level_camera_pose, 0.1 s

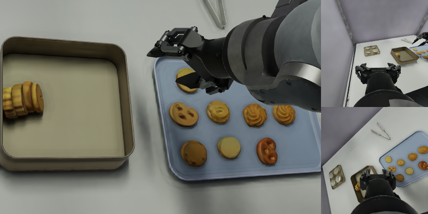R 227 597 347, -20 92 35, 86 33 -38, 58. L -185 530 121, 4 59 81, 100 3 -8, 102. Camera 702, 31 86 40, 94 -34 0
R557649337480592535586533462058 L454632280504559581600503492102

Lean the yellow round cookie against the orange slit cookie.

R568651340491590543595521476058
